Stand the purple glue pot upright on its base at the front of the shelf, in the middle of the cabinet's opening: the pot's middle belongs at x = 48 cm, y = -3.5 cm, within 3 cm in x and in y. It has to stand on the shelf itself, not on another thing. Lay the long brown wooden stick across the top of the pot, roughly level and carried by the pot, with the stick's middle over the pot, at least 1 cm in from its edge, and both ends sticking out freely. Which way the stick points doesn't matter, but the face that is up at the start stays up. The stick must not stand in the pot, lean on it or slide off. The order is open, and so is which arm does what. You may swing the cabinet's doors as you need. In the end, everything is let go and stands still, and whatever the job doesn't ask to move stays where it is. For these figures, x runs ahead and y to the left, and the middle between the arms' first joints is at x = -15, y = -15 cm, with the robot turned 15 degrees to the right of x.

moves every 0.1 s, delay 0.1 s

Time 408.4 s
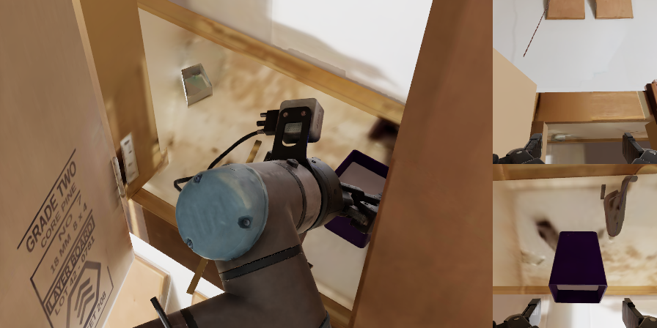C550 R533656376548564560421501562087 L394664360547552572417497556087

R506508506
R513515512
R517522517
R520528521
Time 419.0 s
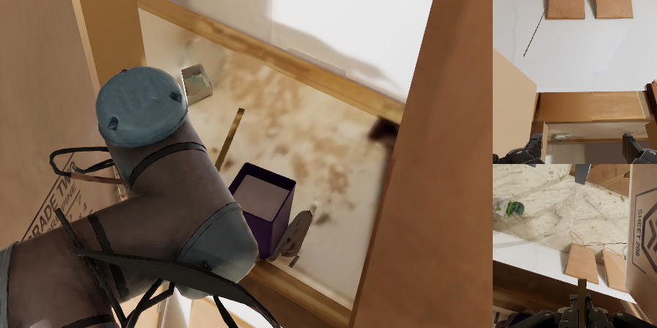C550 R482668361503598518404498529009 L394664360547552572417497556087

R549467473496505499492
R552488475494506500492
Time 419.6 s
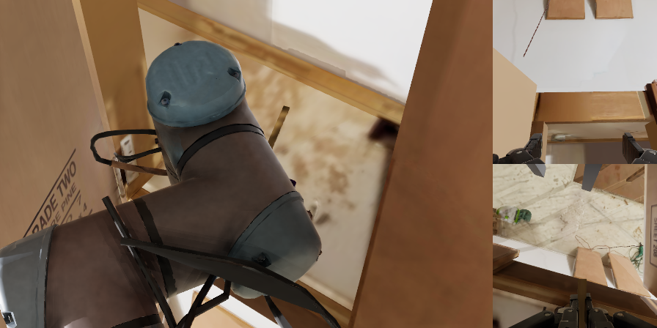C550 R496663353505599513406500533009 L394664360547552572417497556087

R504504499
R502501499
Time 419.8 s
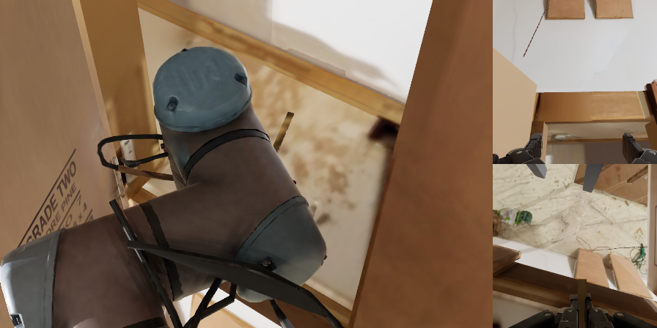C550 R496664353505599513406500533009 L394664360547552572417497556087

R502500499
hold
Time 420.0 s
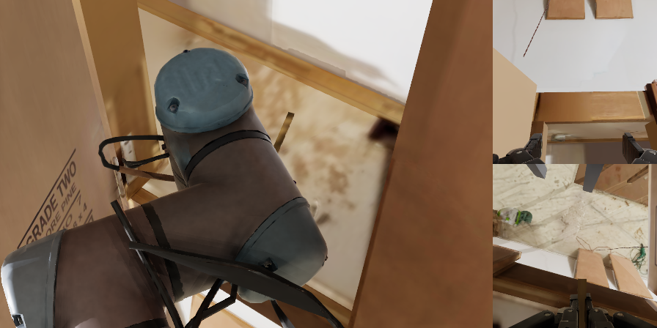C550 R496664353505599513406500533009 L394664360547552572417497556087

hold
hold
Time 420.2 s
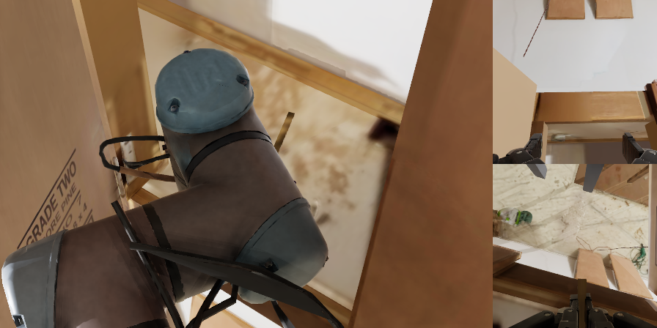C550 R497664353505599513406500533009 L394664360547552572417497556087

hold
hold
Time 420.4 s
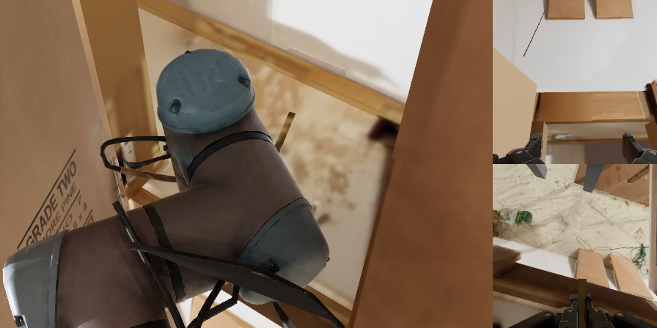C550 R497664353505599513406500533009 L394664360547552572417497556087

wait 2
R499500501500500500523
R499501501500500500523
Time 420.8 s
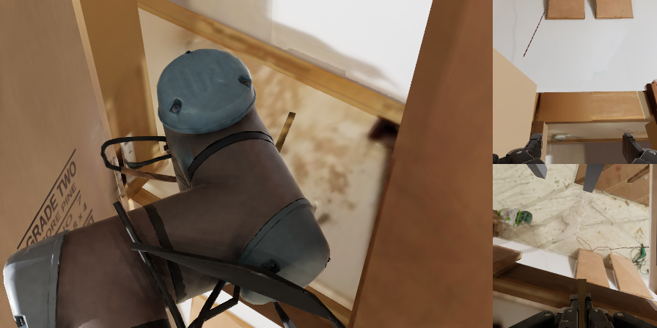C550 R497664353505599513406500533009 L394664360547552572417497556087

R499501501500500500523
R499501501500500500523
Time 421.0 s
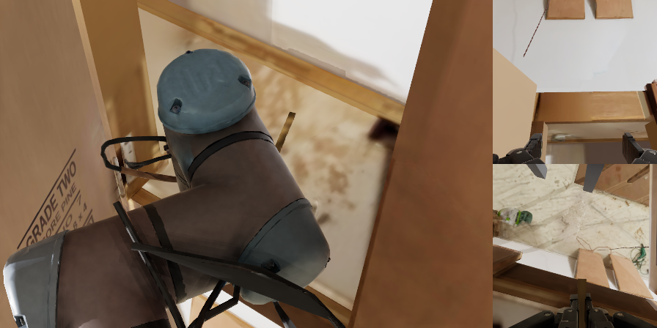C550 R497664353505599513406500533012 L394664360547552572417497556087

R499493500500500500516
R499485500
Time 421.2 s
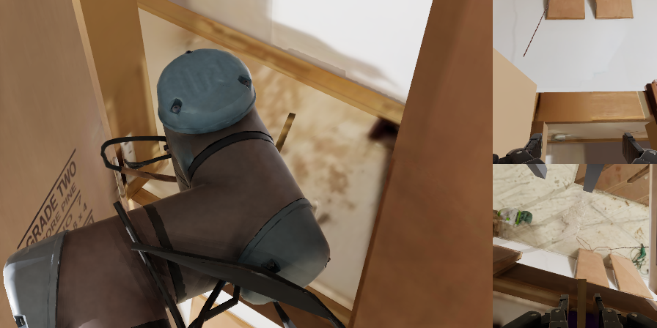C550 R497664353505599513406500533031 L394664360547552572417497556087

R499476488
R498470477
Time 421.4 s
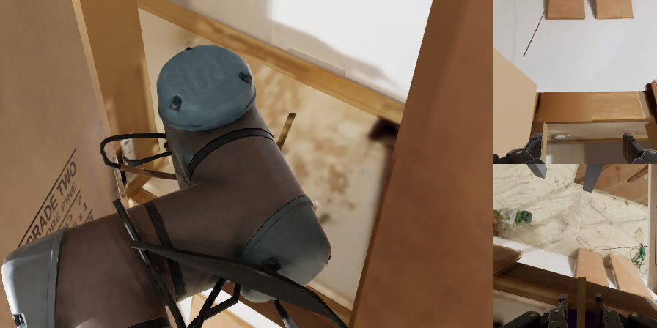C550 R497662353505599513406500533031 L394664360547552572417497556087

R497470470
R497470465
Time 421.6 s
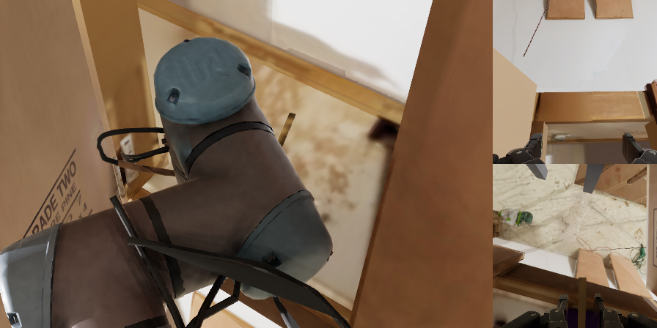C550 R497658350505599513406500533031 L394664360547552572417497556087

R497478472
R498486481
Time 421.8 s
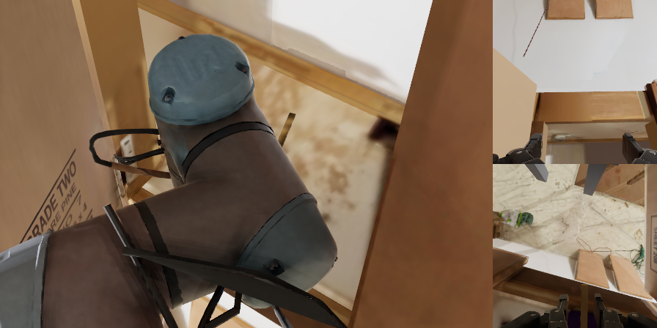C550 R496654346505599513406500533031 L394664360547552572417497556087

R499493489
R499497494
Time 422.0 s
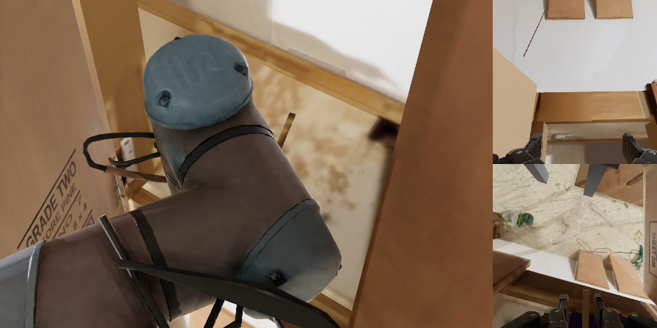C550 R496653344505599513406500533031 L394664360547552572417497556087

R499498497
R499499498
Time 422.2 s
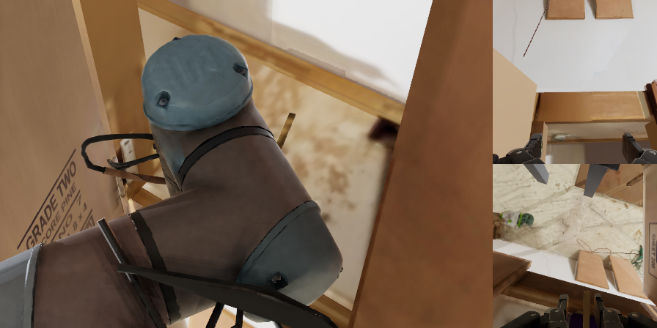C550 R496653343505599513406500533031 L394664360547552572417497556087

hold
hold
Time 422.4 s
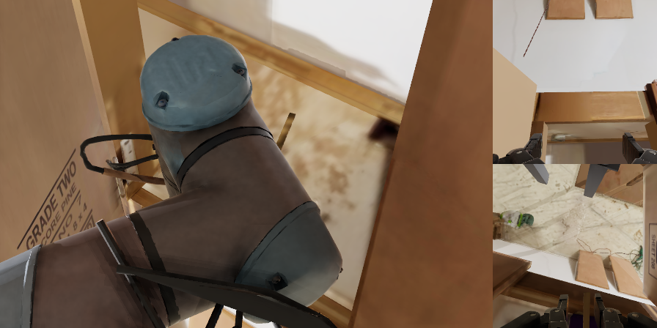C550 R496653343505599513406500533031 L394664360547552572417497556087

hold
hold
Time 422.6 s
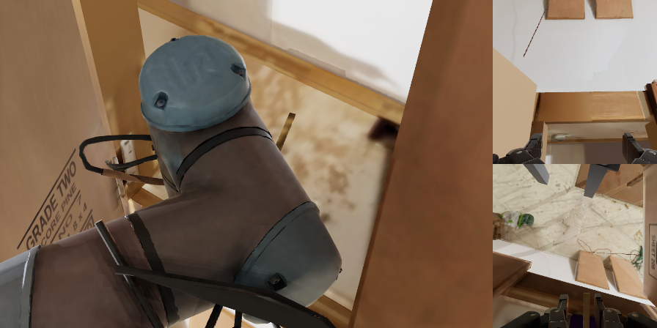C550 R496653343505599513406500533031 L394664360547552572417497556087

hold
hold
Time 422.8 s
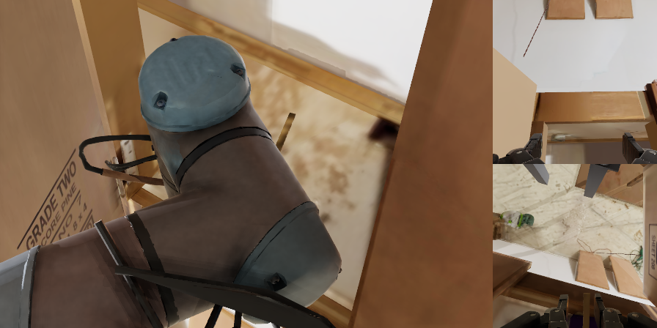C550 R496653343505599513406500533031 L394664360547552572417497556087

hold
hold
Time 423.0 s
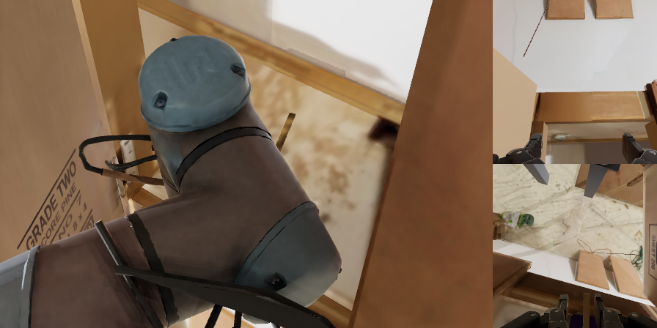C550 R496653343505599513406500533031 L394664360547552572417497556087

hold
hold
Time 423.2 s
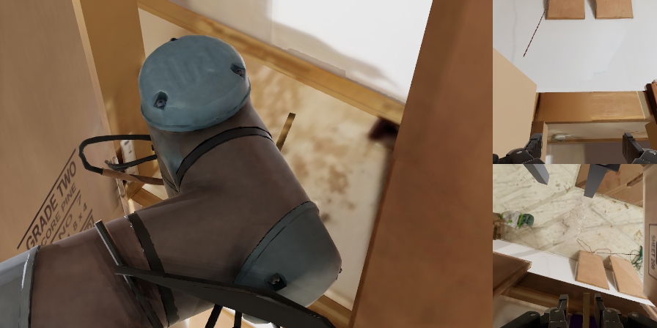C550 R496653343505599513406500533031 L394664360547552572417497556087

hold
hold
